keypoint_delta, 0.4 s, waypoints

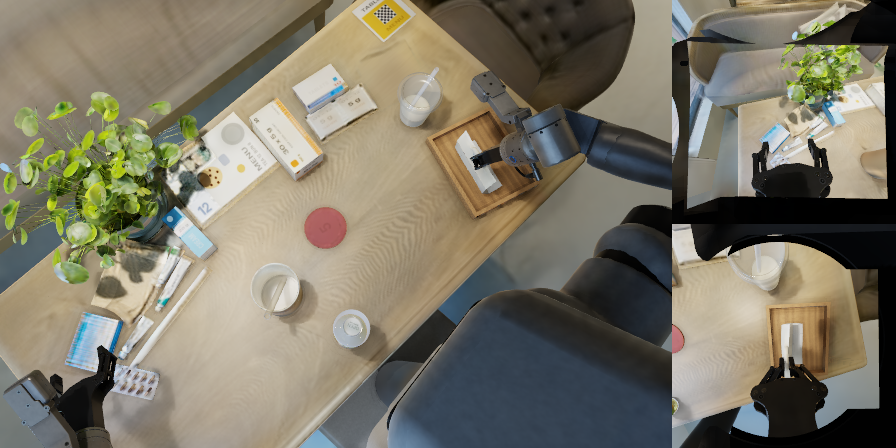R 284 955 369, -13 96 24, 89 0 46, 9. L -397 834 -22, -43 60 68, 84 -1 54, 72. Camera 1066, 0 97 24, 100 0 0

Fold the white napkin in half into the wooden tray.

R485529492506500502491500495
